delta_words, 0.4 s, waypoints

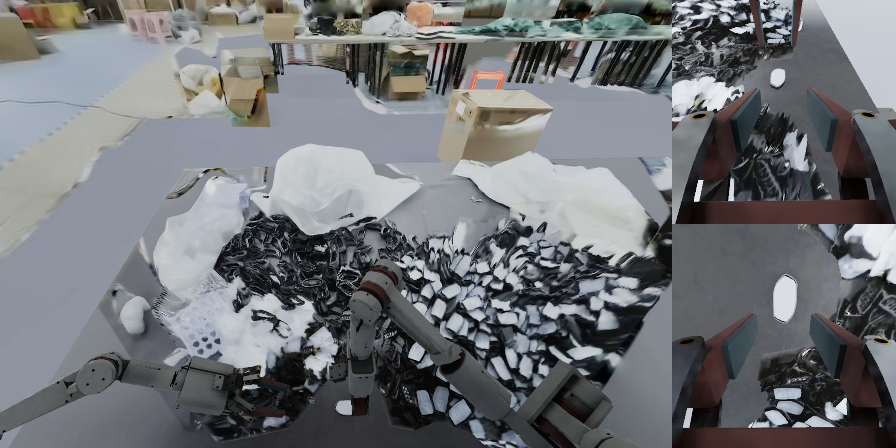R 47 707 270, 1 100 0, -4 0 100, 48. L -111 697 257, 87 49 1, 2 -1 -100, 42. Base. Camera 785, 0 65 76, 100 -1 0

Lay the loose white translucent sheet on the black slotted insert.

R right 3 up 6 away 1 tipaway 0 open 2 L tipaway 0 open 2
